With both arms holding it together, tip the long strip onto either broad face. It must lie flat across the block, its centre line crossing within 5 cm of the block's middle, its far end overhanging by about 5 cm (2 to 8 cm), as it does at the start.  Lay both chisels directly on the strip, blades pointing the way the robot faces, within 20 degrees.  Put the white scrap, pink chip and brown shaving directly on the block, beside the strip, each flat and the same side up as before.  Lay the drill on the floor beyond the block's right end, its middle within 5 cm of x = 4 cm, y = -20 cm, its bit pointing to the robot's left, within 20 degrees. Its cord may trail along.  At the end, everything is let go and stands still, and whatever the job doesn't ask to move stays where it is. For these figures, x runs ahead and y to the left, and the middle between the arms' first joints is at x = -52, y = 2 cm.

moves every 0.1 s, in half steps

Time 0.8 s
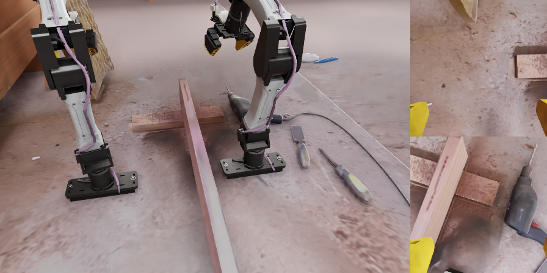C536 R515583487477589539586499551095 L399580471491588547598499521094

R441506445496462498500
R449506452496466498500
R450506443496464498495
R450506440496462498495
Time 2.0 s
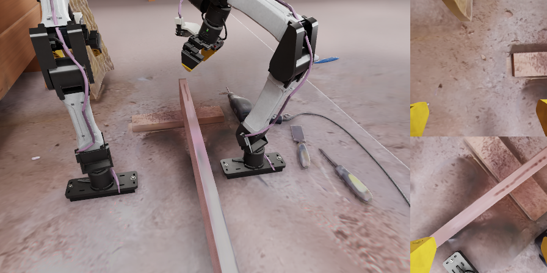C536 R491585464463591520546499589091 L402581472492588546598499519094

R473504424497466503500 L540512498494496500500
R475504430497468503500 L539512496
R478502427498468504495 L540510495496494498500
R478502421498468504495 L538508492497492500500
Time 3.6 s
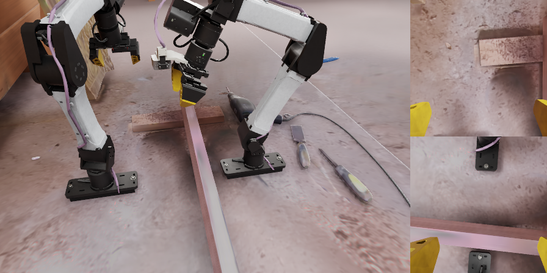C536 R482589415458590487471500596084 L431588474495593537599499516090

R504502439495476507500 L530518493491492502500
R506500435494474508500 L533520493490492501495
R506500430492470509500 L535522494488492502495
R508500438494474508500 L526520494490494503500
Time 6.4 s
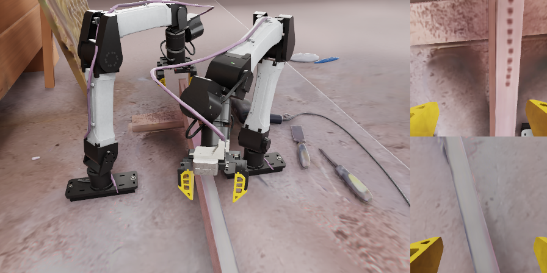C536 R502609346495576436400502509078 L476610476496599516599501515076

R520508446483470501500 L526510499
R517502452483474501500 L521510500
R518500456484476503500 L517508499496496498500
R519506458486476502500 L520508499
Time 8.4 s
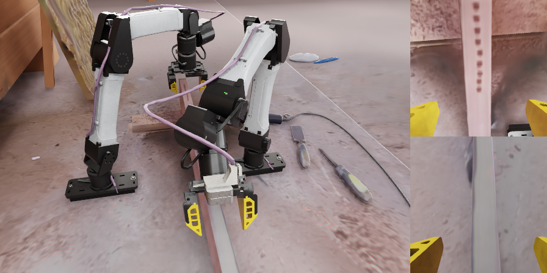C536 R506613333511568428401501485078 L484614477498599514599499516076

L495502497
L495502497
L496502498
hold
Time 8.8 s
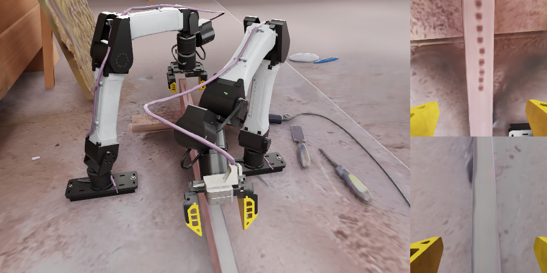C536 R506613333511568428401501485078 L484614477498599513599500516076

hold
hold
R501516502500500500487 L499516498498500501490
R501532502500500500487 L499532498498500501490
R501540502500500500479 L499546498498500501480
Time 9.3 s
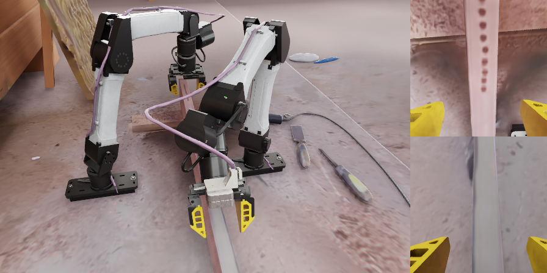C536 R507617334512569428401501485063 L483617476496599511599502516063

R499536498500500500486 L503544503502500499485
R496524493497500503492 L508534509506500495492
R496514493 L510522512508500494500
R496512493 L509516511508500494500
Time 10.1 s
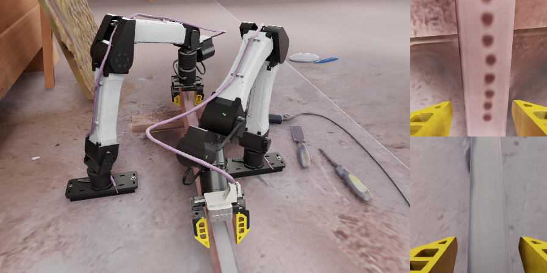C536 R507624334512569428401501485053 L483626476495599510599503516052

R499510498 L505506506506500495500
R499504496 L505500506506500495500
R499500496 L505494506506500495500
L504494505505500496500
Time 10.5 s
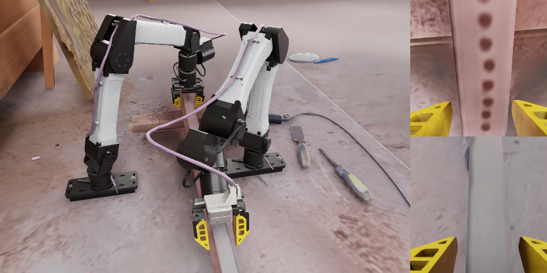C536 R506625333511568428401501485053 L483628476496599511599503516052

L501492504
L501490502
L501490502
L500492500
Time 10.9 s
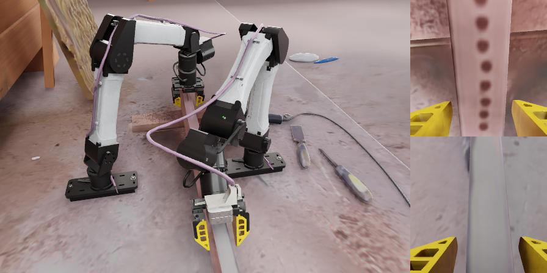C536 R507625333512568428401500485053 L484627476497599512599501516052

L498496501
hold
hold
hold
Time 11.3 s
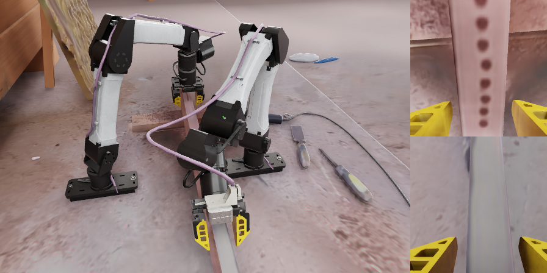C536 R507625333512568428401500485053 L484627476497599512599501516052

R498500501500500500467 L500500500500500500468
R498500501500500500467 L500500500500500500468
R498500501500500500481 L500500500500500500482
R498500501502500499490 L500500500500500500490
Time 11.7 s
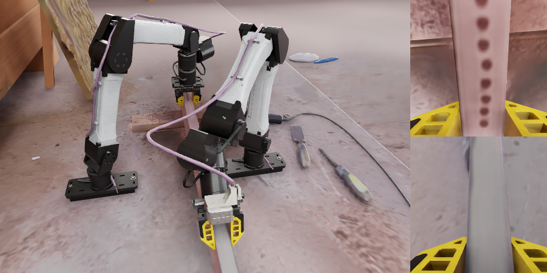C536 R507625333511568428401500485031 L484627476497599512599501516030

R498500501502500499490 L500500500500500500490
R498500501502500499490 L500500500500500500490
R499488498 L500478497503500500490
R500476497506500500490 L502454496
R500466494507500499490 L500434494506500500490
R502454493508502501490 L502414493508500501490
R505456493 L508416494508502501490
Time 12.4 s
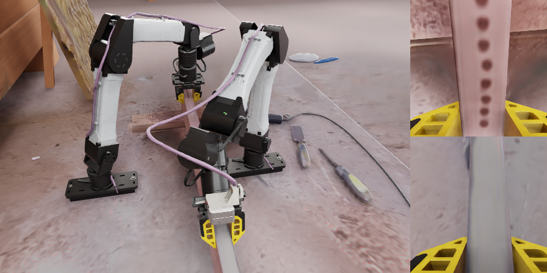C536 R507623333511571431401500485031 L484623476497599513599501516030

R506462495 L515430496508502501490
R512472495 L522446498507502502490
R516476497499504498490 L531456500506504500490
R516480497 L533464501506504500490
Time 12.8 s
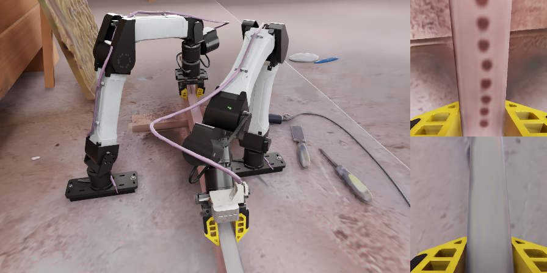C536 R509622333510573432401500485031 L488620476497599514599501515030

R514484498496504498490 L530470501506504500490
R509492498492504496490 L520484502503502500490
R504498499490502498490 L511496501
R499502498488502495490 L501508502502502496490
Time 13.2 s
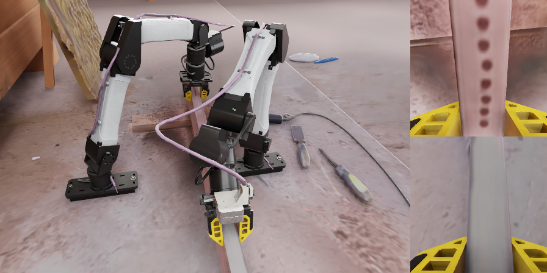C536 R510624333509573432401499486031 L490623477496599512599502514030

R494508500488502492490 L496516501502500493490
R487504497490500482490 L484514500503500485490
R481498495491500474490 L479502497503500476490
R469498494496500461490 L471502493504500465490
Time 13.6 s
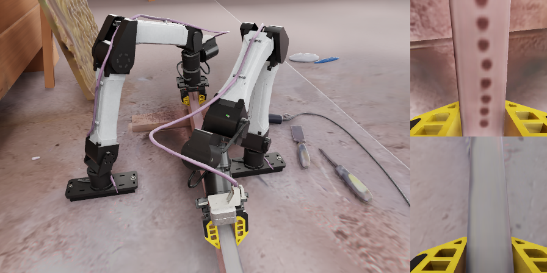C536 R508625333514569429401506486031 L488627477504599514599494514030

R461500494501500455490 L462504492504502458490
R457502492504500449490 L460506492504502452490
R455504493506500448490 L460508492504502452490
R457508492506500448490 L460512492504502452490
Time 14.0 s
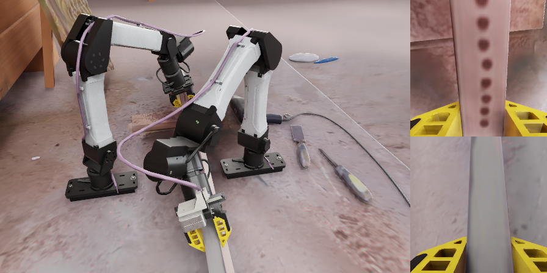C536 R502625332532564431406533487031 L482627476530594518593467514030

R455510493507500450490 L461514491504502452490
R455514493507502450490 L462516492504502452490
R455518493507502450490 L464518494504504452490
R456522495509502451490 L465520493504504452490
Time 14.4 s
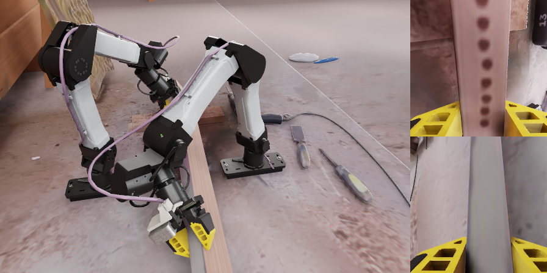C536 R495627331549555433419558489031 L475629475554581522581442512030

R456524495509502451490 L466524494504504452490
R458528493509502451490 L468526493506502451490
R459530495509502451490 L469528494506502451490
R461534497509502451490 L472530495506502451490
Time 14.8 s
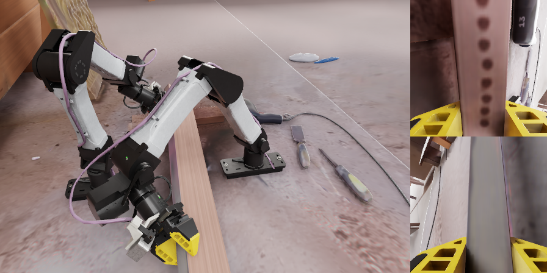C536 R490631330563542434438578491031 L469633474574562524562422510030

R462536495510500453490 L473530496505502454490
R466538497509500458505 L477532498505504459505
R469540497508502462500 L480532498506504464500
R474542501506502479508 L486534499503502476507
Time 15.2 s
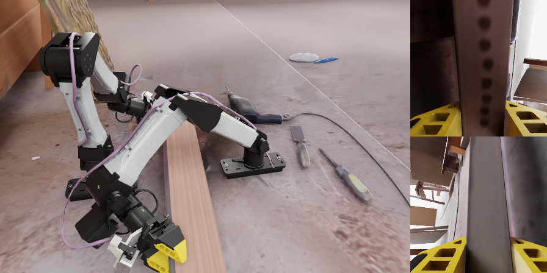C536 R485636329571528435459591494031 L465637473586544525543410509031

R477544501505500491500 L489538499503502487500
R481544503501498502514 L493538501503502497514
R484544503501496507500 L494538502
R488532505500498506495 L498524504507502499494
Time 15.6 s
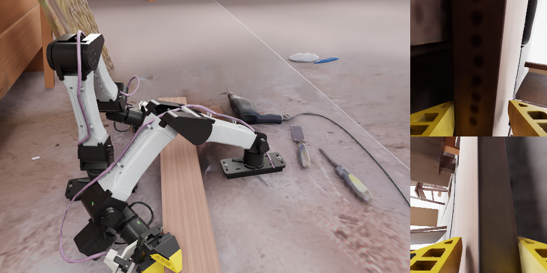C536 R483645329571529436459591495043 L462647472584547526545412515044

R495504504500500497489 L506496508514508491488
R497498505502502496492 L511490509515508487492
R497502505502502496492 L511494509514508488492
R497508505502502496494 L510498512515508490495
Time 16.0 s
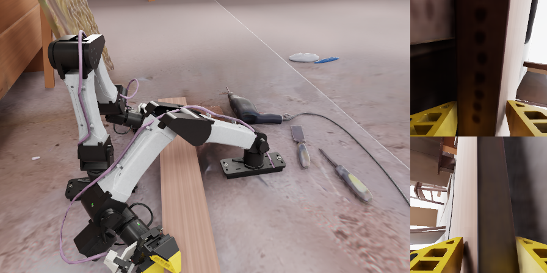C536 R482645329571529436458591495042 L462647472586545526543411514041

R498514504502502496504 L509504514512506493505
R498514504 L509506514512506495500
R498514504 L509504514512504498500
R498514504 L507504512510504499500
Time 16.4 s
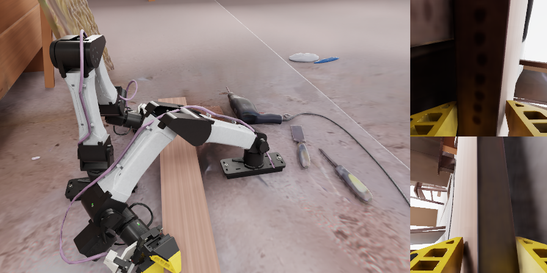C536 R482645329571529436458591495042 L462647472587542525540409512040

R497514505 L507504512510504499500
R497514505 L507504512510504499500
R497514505 L507504512510504499500
R498512504 L507504512511504501500
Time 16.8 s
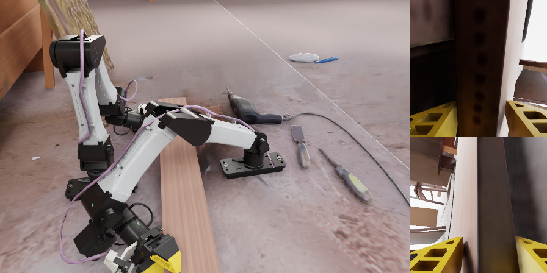C536 R482645329571529436459591495042 L462647472587542525540409512040

R500512503 L507504512510504502500
R500512503 L507506512510504502500
R501504502502500496514 L505500506510504502514
R500494500502500496509 L500494500510504502510
R487488500503502500506 L492490499508504501506
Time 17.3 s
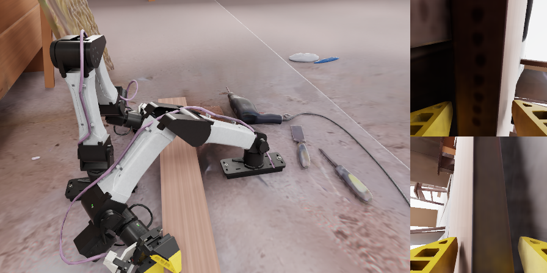C536 R482646329571528435458591495052 L462647472587542525541409511051

R474480501507504505500 L482488497507502502500
R464462504511508517500 L471486496504502505500
R458444509518512524500 L462484495502504506500
R456420522521514537500 L458478496501506507500
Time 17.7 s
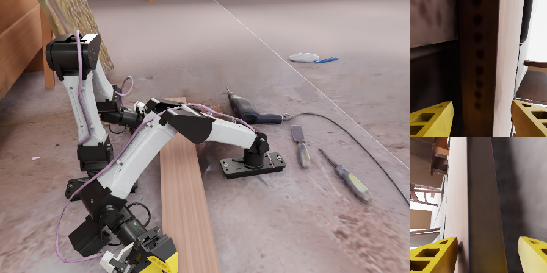C536 R479645329567536435452588500051 L457645472585545527544411510050

R455398530521518547500 L458476491499506508500
R463390536523520549500 L455464480494508515500
R469396541526522549500 L453452475491508523500
R477414551529526544500 L447442474487508532500
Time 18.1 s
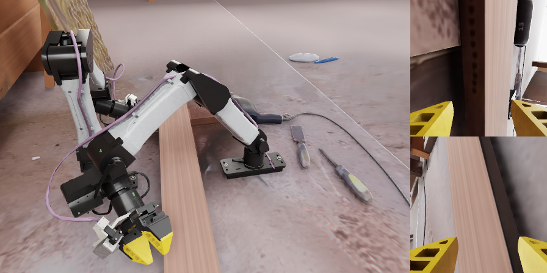C536 R474631333550556435432573510051 L449638472581552527552415509050

R485428560531530540500 L446442467484508534500
R491436570534536534500 L442452459480506535500
R494438573534540531500 L440460454477506535500
R496440579533544530500 L435468453477504535495
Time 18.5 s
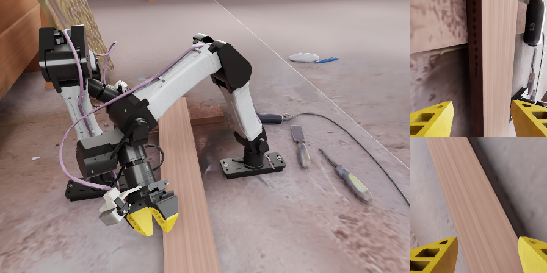C536 R475624342531573439424557530051 L440629471570567525567426511049

R501444585533548530500 L429470455477504535495
R505448590532548528500 L440480459477494525500
R506448591532548528500 L451488463477486516500
R506448589532548528500 L462494467478478511500
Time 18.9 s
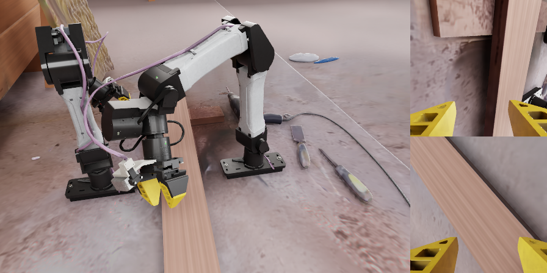C536 R476617354508584446425540553051 L430626466559578522575437521046

R509452592533550530500 L464492476480472507500
R514456595534550529500 L462492482480468507500
R518458600535548526500 L462492485481464505500
R514462603535550526500 L460494487481464505500
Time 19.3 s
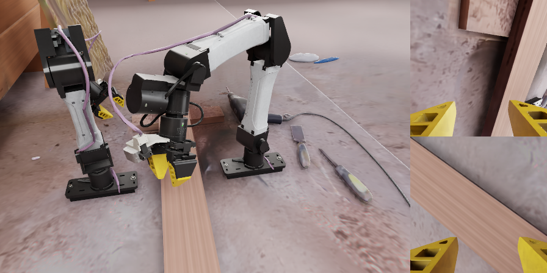C536 R478611366485590460434521572051 L424625463552582524573443537046

R511466606535550526500 L457494486481462505500
R510470612531552521495 L456496488481462505495
R510470614528554518495 L454498486481464505495
R507472620522558510500 L454498486483464504500
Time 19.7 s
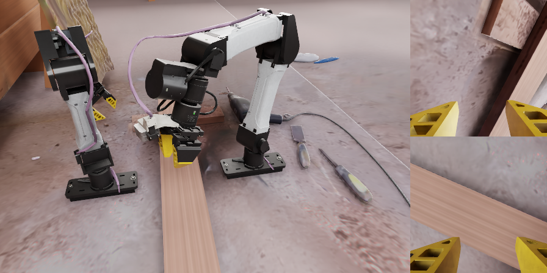C536 R479608378470592476449505586047 L418626461544586526567449554041

R506474623514560504500 L453498487483464504500
R506480597510548502500 L467496491487474503500
R507484596507548499500 L467496491488474505500
R509486597506548498500 L464496491488472505500
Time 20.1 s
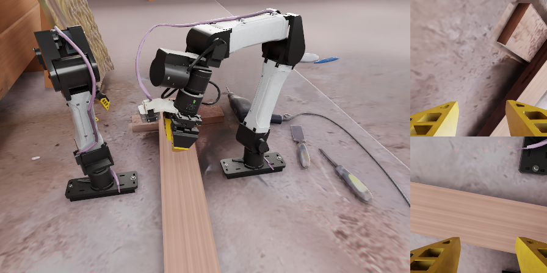C536 R478606391465593487470502595047 L412626460538588527559454566041

R508488584504542499500 L468494493490476503500
R508488590504544499500 L467496491488476505500
R508488593504546499500 L464496491488474505500
R508488582503538500500 L467496491490476503500
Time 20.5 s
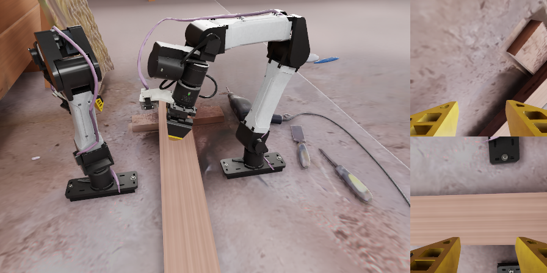C536 R477606403465594495491502600047 L407627458533591527552459575041

R512488586504542499500 L465496490487474503500
R515490589504544499500 L463498490485472504500
R515490577504538499500 L467498491487476503500
R517492582504540499500 L465500490487474503500
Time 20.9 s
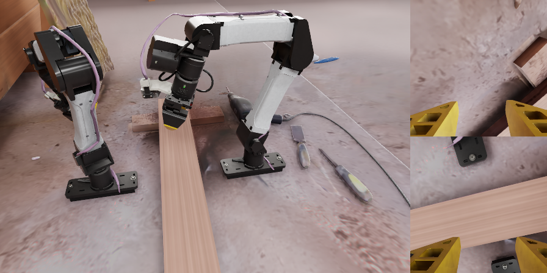C536 R476606414467594502510501599047 L403627457527593526544464583041

R519492588504542499500 L461502488487472503500
R520492577504538499500 L467500491488476502500
R524492579506540500500 L462502492487474503495
R527494582508542501500 L460502492485472504495
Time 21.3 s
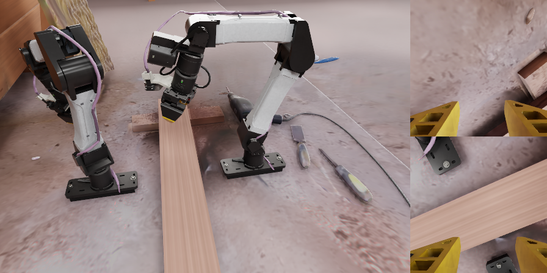C536 R476607425469595508528501596047 L398627455522594525534469589038

R526494572507536502500 L465504493487476503500
R527494579510540502500 L461504491487474503500
R530494582513542503500 L458504491487472503500
R526494572511538504500 L461502494488476502500
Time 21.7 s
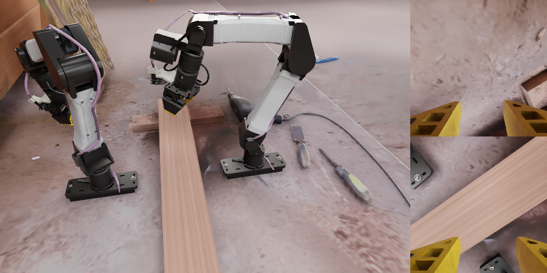C536 R478609436473595516546498589047 L393627453517596522524475594037

R527494579515540506495 L460502492487474503500
R527494582515542506495 L457502492487472506500
R525492573514538507500 L462502492488476505500
R529492578516540507500 L460504492488474505500
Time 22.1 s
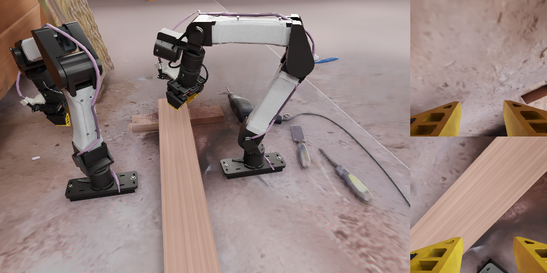C536 R481611447477594524561495579043 L389628451513597519513479597037

R530496582516542507500 L457504492487470506500
R529494572515538506500 L459504495488474505500
R529492578516540507500 L455504493488472505500
R528494581516542507500 L454504492487470506500
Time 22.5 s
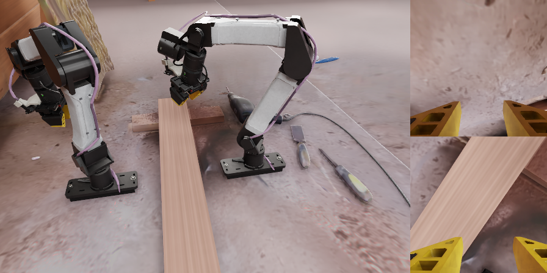C536 R484612458481593532575493566043 L384628450509598515502485599037

R526494572515538506500 L458504493488474505500
R529498578515542503500 L457506492488474507495
R530498582518544503500 L455506490487472506495
R529498572515538503500 L458506491490474506500
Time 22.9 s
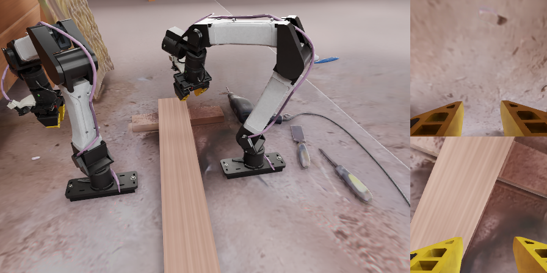C536 R487615469487591538586491550043 L380629449505599511490489599032

R530498576517542501500 L457508492487472506500
R531496581518544503500 L455510490487470506500
R529494572515540503500 L460508492488474505500
R530494576518542503500 L458512491488472507500
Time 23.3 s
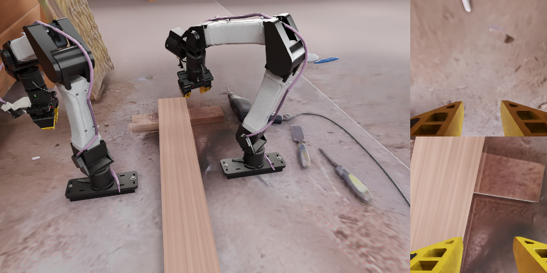C536 R490617479495590543594489534043 L375630447501600507479494598032

R531492581518544503500 L457512489486470509500
R529490572518540503500 L461512491488474507500
R530488579520544502500 L454516489488476505500
R527482585522546505500 L449520486488476505500
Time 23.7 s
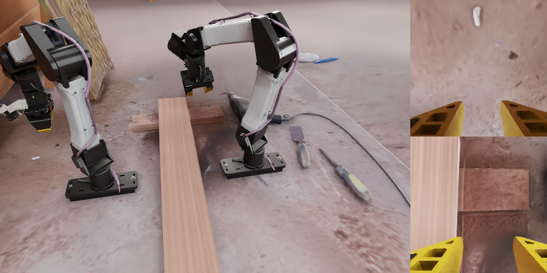C536 R493621489504589546598487516043 L371632446499600502468498595032

R526478577521540503500 L453518487491480505500
R527476585522544505495 L447528487493486504500
R528474586524546503495 L439538486495492504500
R526474577522542505500 L444538487494496502500
